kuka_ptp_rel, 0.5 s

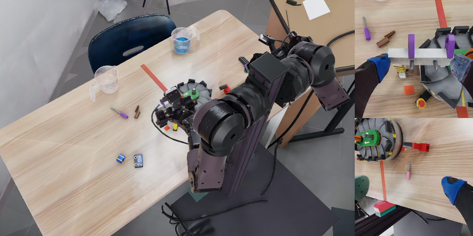R joints -21 30 35 103 75 10 -71, 222 -242 156, 44 50 -75, -4 -82 -57, 93. L joints 3 -13 31 93 -11 25 17, 317 89 103, 86 -5 -51, -6 -100 -1, 76. Camera -261 462 1105, 43 -31 -85, -59 -81 0

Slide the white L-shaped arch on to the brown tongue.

R: GRIP(92.8)
L: PTP_REL {A1 -0.10, A2 0.64, A3 0.44, A4 -0.45, A5 0.42, A6 0.33, A7 -0.13}
L: GRIP(34.4)
